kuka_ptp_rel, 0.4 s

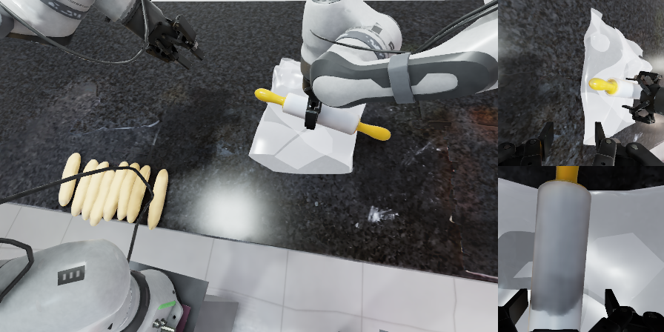R joints 158 -58 -119 -103 -60 122 156, 556 7 53, 0 0 -100, -100 6 0, 88. L joints 30 10 -17 -120 -36 118 28, 553 314 223, 6 -57 -82, 8 -82 57, 50. Camera 78 -15 717, 39 22 -89, 24 -96 -13

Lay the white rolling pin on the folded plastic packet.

R: PTP_REL {A1 -0.02, A2 0.53, A3 0.47, A4 0.85, A5 0.97, A6 -0.87, A7 -0.86}
L: GRIP(49.8)
